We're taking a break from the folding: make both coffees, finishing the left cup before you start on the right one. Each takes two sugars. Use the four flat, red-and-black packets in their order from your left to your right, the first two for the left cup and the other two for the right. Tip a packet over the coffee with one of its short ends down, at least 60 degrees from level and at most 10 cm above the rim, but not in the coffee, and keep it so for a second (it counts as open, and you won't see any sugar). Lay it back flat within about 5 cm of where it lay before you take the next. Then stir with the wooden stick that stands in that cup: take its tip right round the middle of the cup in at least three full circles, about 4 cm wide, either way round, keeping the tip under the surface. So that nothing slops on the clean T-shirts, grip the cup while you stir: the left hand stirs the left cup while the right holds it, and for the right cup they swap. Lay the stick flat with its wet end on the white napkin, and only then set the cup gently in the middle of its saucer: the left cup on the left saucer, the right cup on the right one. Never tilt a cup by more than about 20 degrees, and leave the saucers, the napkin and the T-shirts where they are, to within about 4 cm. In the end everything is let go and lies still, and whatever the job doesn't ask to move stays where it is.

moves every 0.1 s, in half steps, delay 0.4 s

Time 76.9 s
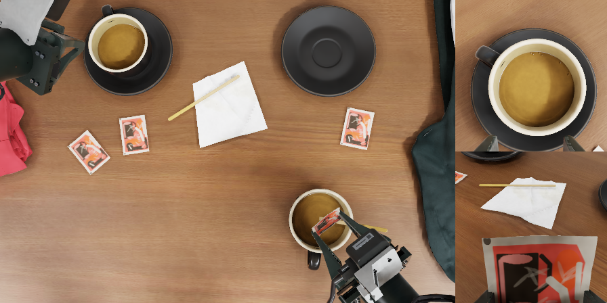C583 R523646240443539573579500561043 L436635302533582546584498445034

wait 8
R496502521486502493490
R493502546474504483490
R488504562464506477490
R487510564463504477490
R486514562463504477490
R488518562464504477490
R488526560464502477490
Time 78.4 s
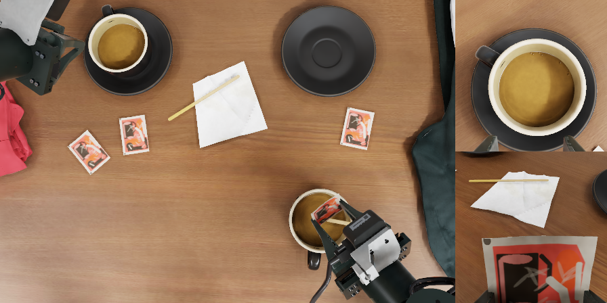C583 R523645247449552569581502558043 L436635302533582546584498445034

R490534557464504477490
R492538557463504477490
R492540557462504475490
R493544553464504475490
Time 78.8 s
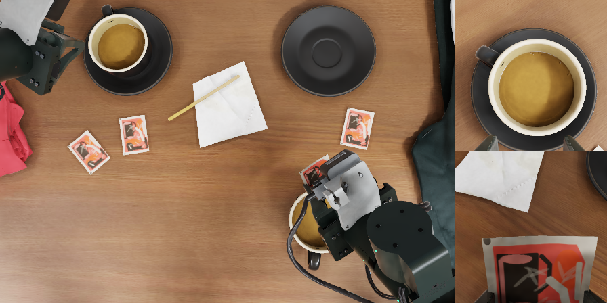C583 R521648258461573556584503555043 L436635302533582546584498445034

R493550544464504475490
R500562529464506475490
R504572520464508473490
R508578509464508473490
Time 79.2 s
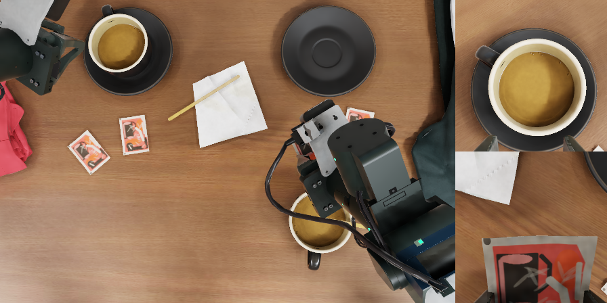C583 R519653268473588538586504551043 L436635302533582546584498445034

R509576504466508474490
R508562500475508479490
R508554500482506483490
R507546496487506486490
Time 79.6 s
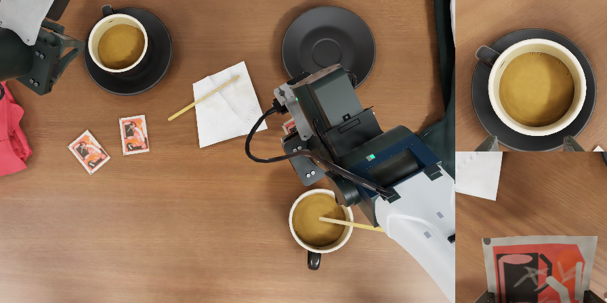C583 R518661272483597520587504550043 L436635302533582546584498445034

R507544494487504488490
R508544490489504488490
R508540490490504490490
R510538490490504490490
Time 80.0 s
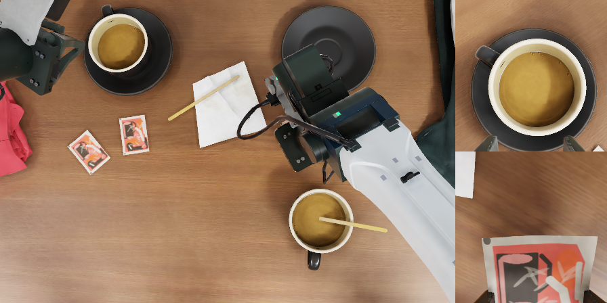C583 R518669274492599508588503547043 L436635302533582546584498445034

R508538490490504490490
R508538488489504488490
R510536488490504490490
R510528488492502491490
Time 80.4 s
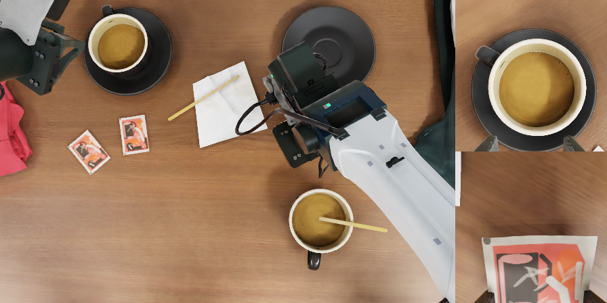C583 R518673274494600505589503546043 L436635302533582546584498445034

R510522488494502491490
R508520488494502491490
R508520488494502493490
R510522488494502493490
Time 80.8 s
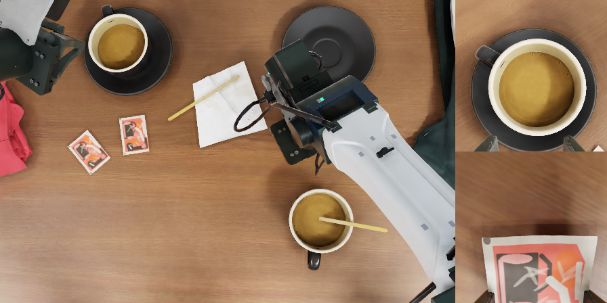C583 R518675274496600503589503545043 L436635302533582546584498445034

R510520488494502493490
R508514488495500495490
R506510491
R503506495
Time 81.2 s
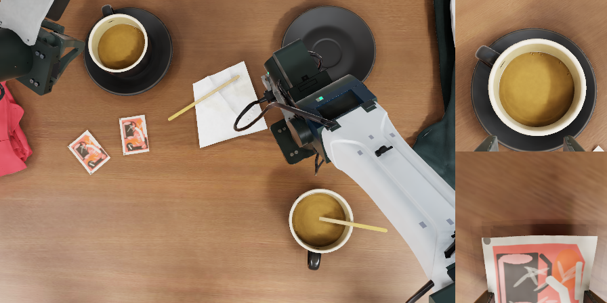C583 R518676274497600502589502545043 L436635302533582546584498445034

R503504495
R503504493
R501504496
R501504496
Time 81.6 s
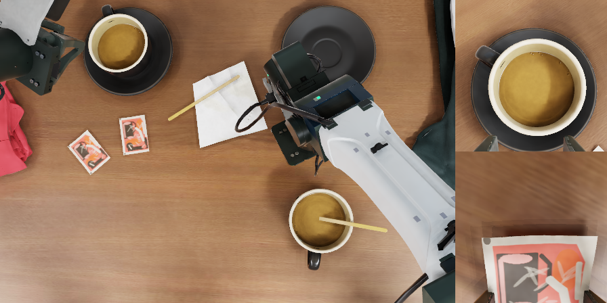C583 R519678274499600501590501544043 L436635302533582546584498445034

R501504496
R501502496
R501502496
R501502496
R501502496
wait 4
R500498500500500500536
R500498500500500500536
R502476502504502501522
R503452504509506504500
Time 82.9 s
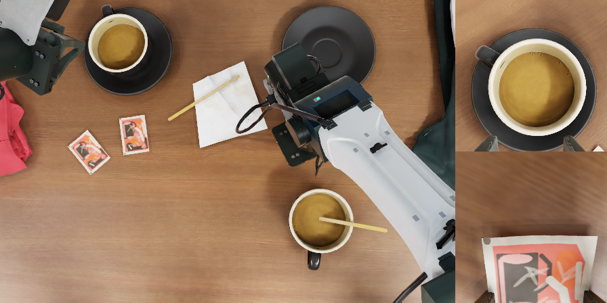C583 R519678273499600500590501544043 L436635302533582546584498445034

R516444507509514504500
R525438513511524506500
R535446521511536506500
R550458522509546504500
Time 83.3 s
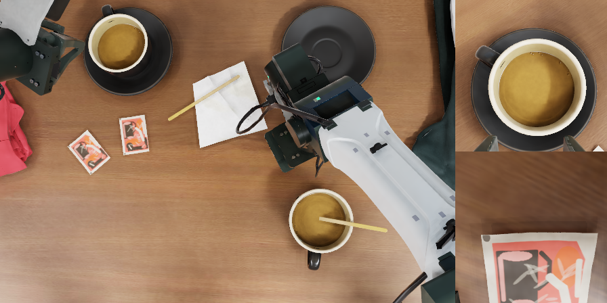C583 R520678272500600499590501544078 L436635302533582546584498445034

R556468521507552503500
R555472519504552501500
R554468521504554501500
R554468521506554501500
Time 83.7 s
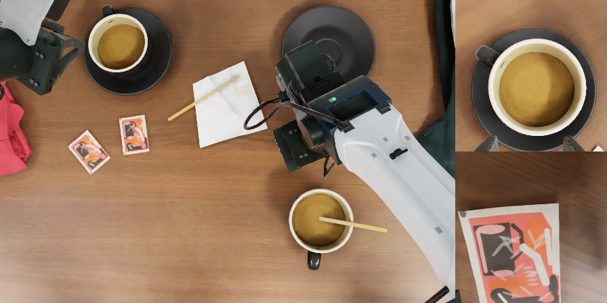C583 R524674273499600501594501535078 L436635302533582546584498445034

R552472524508552500500
R548476523508548500500
R534476517508536500500
R524486515508526500500
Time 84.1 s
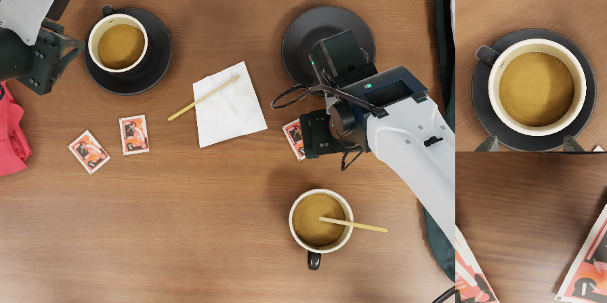C583 R534674274500600498600500507078 L436635302533582546584498445034

R517494513508520500500
R515498513508516500500
R513496514508512500500
R509498512506510501500
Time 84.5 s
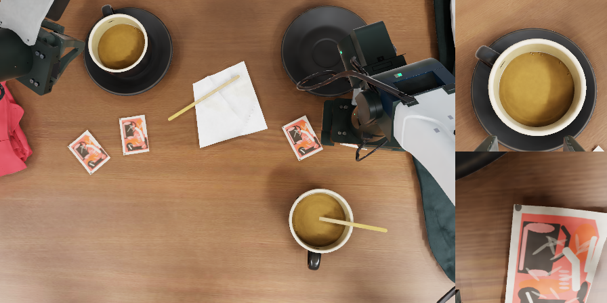C583 R540675275501600497599499489078 L436635302533582546584498445034

R507502513506506501500
R505506513506506501500
R506510509504504499500
R506512507
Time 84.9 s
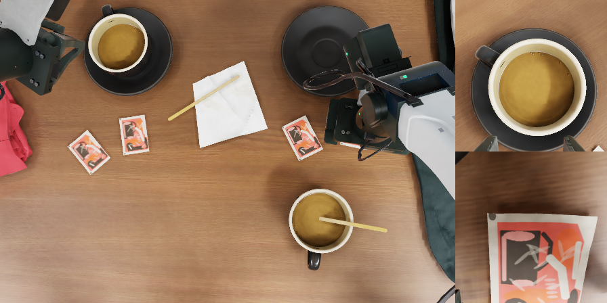C583 R542677275500600497599499483078 L436635302533582546584498445034

R507510505
R507508505
R505504505
R506504507
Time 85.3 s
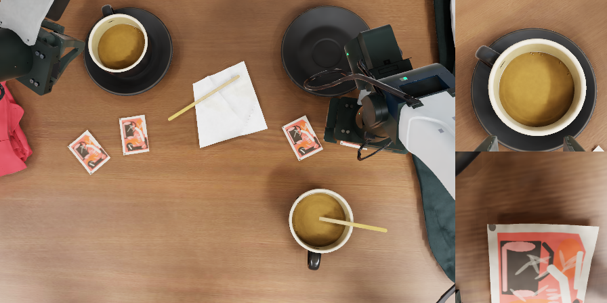C583 R542677276500600499598500482078 L436635302533582546584498445034

R506504507
R506504507
R506502507
R505502505
R505502503
R505502503
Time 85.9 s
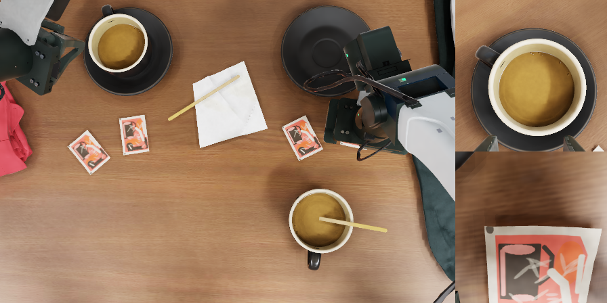C583 R542678276500600499598500482078 L436635302533582546584498445034

R505502503502502498460
R505502503502502498460
R506502499500502498471
R505502497498500498484
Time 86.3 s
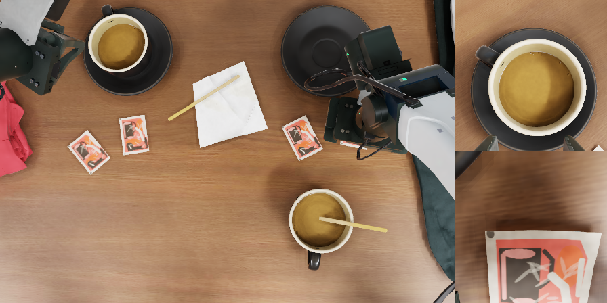C583 R542678276500600500598500482078 L436635302533582546584498445034

R505502497498500498485
R505502497500500498485
R504478497511492502490
R503456495523484503490
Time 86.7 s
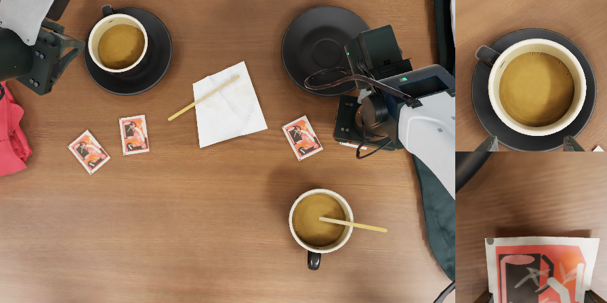C583 R542678277499600501598501481044 L436635302533582546584498445034

R503434495532478506490
R500412498538472506490
R492394510545468511490
R489390508545466511490
R487402497543466511490
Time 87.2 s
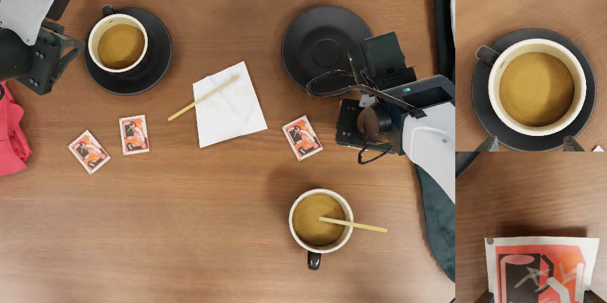C583 R543677275499600507599502484044 L436635302533582546584498445034

R481414486543464511490
R471428467541464512490
R464436456541464512490
R460442447541464510490
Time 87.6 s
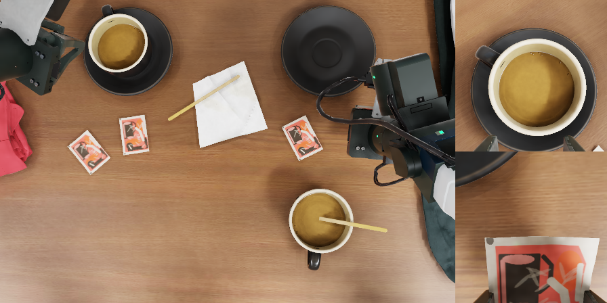C583 R543665276493596529600508497044 L436635302533582546584498445034

R451446441541462510490
R448446439541462510490
R450450439541462512490
R452452438541462510490
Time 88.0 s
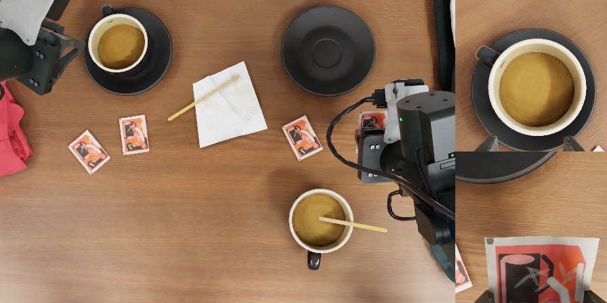C583 R542658272486588545599511509044 L436635302533582546584498445034

R452456437539462510490
R452464437541462510490
R452470435541464510490
R456478436536466507490
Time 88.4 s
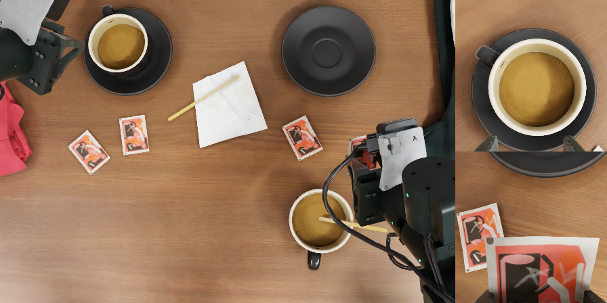C583 R537652261473574562595512528044 L436635302533582546584498445034

R459480443534468505490
R466480456529474504490
R475484470521480502490
R481484475519484502490
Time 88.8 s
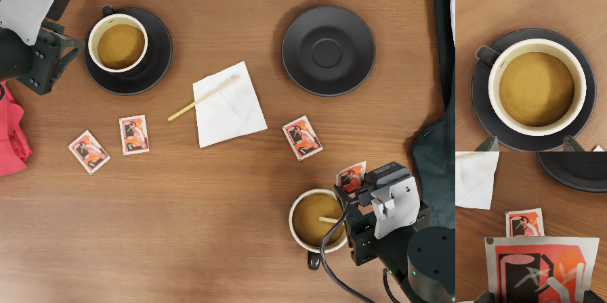C583 R531650251459559570589509544044 L436635302533582546584498445034

R481482477519486502490
R481482475519484502490
R481480477519486502490
R481482479519486502490
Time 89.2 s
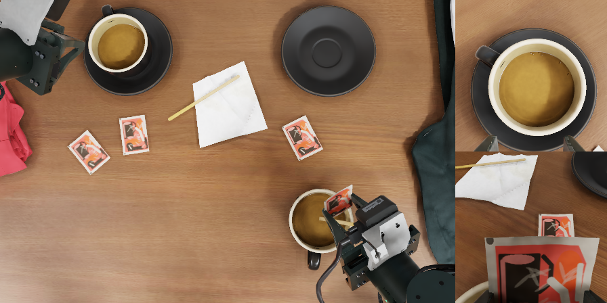C583 R528649246452550572585506552044 L436635302533582546584498445034

R481482479519486502490
R483484479517488503490
R485484485513488501490
R488482490511492502490
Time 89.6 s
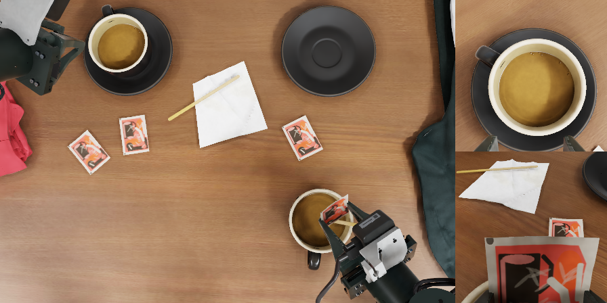C583 R526649243449546573583504556044 L436635302533582546584498445034

R489480494511492502490
R489482494509492502490
R489484494508492500490
R489484494508492500490
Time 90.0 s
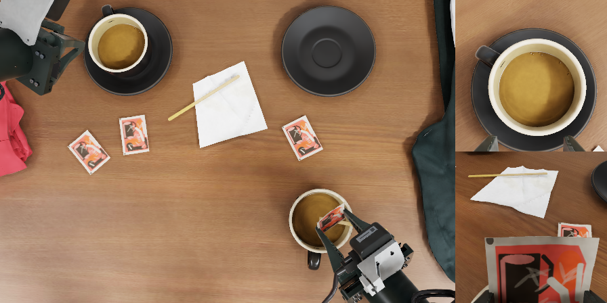C583 R525649241446542573581502558044 L436635302533582546584498445034

R491486494506492501490
R493490497504496501490
R495496497
R495498497
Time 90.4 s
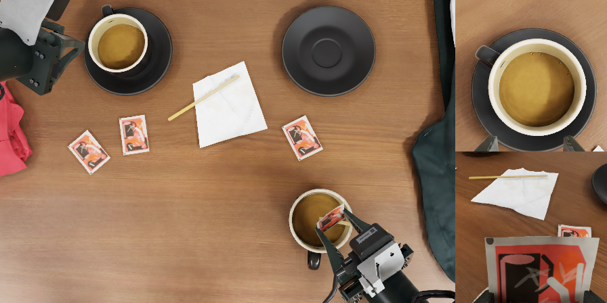C583 R525648241445541573580501559044 L436635302533582546584498445034

hold
hold
hold
hold
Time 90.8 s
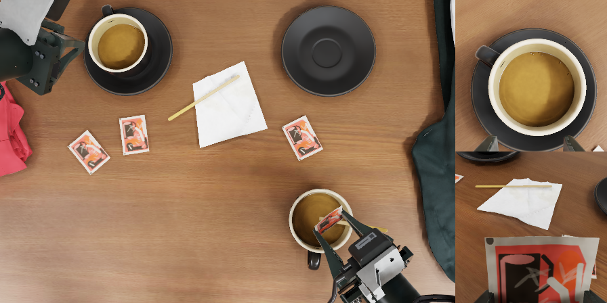C583 R524646241444538573579500561044 L436635302533582546584498445034

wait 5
R511502522487508497490
R521502543474516493490
R525490560468522494490
R519468572471524500490
R517468572472524502490
R517474572470524502490
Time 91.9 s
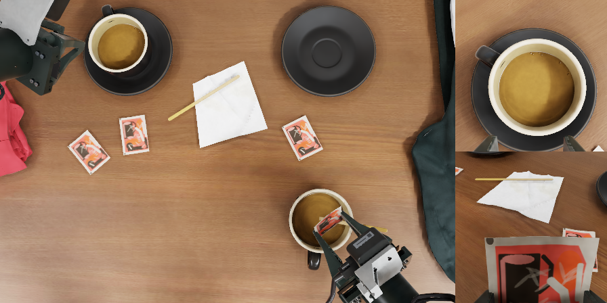C583 R526651242449548571582501558043 L436635302533582546584498445034

R519482572468526503490
R517484572470526502490
R519490572470526502490
R519496572469528500490
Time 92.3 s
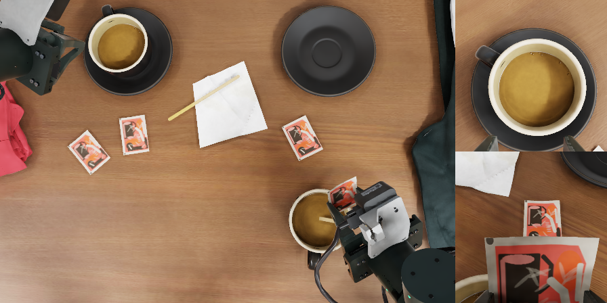C583 R531651251462565566589506545043 L436635302533582546584498445034

R521500573469528500490
R522500575469528498490
R526502576471530498490
R524504577471530498490
